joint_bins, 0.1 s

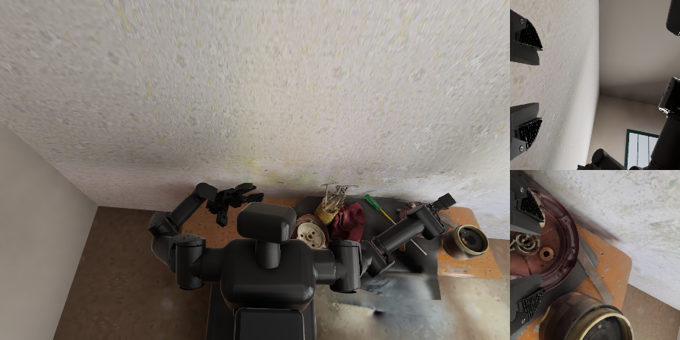R joints -22 -27 -56 -83 -18 72 -23, 334 -800 142, 25 -63 -73, -92 -38 1, 49. L joints -36 39 -54 -75 -65 -68 65, 350 31 337, -1 -80 60, -17 -59 -79, 46. Camera -175 32 1387, 51 1 -86, 2 -100 0

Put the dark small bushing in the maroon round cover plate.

done
